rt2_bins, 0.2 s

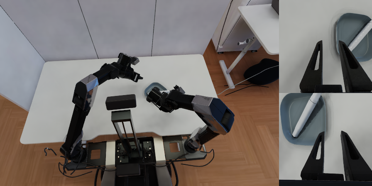R 224 -202 97, 54 -20 -82, -72 -61 -33, 25. L 391 -60 102, 25 -67 -70, -71 -62 35, 26. Camera -160 -29 886, 49 -2 -87, -6 -100 -1

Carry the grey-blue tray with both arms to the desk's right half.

1 128 128 128 128 128 128 186 128 128 128 128 128 128 186
